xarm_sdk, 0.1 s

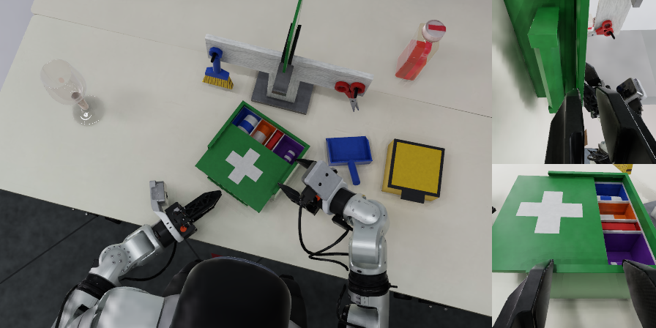R 297 -34 78, 35 84 -42, 93 -38 1, 50. L 224 95 66, 77 -64 2, -1 2 100, 11. Camera 74 -2 940, 25 6 -97, 24 -97 0
right.set_servo_cartesian([296.7, -34.0, 77.8, 178.5, -64.9, 69.0])
right.set_gripper_position(517)
left.set_servo_cartesian([223.9, 94.9, 66.4, 88.9, 0.6, 50.2])
left.set_gripper_position(119)

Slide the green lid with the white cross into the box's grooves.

right.set_servo_cartesian([295.6, -34.9, 74.7, 180.2, -63.7, 67.1])
right.set_gripper_position(521)
left.set_servo_cartesian([221.4, 91.1, 63.5, 95.0, -0.5, 59.3])
left.set_gripper_position(0)
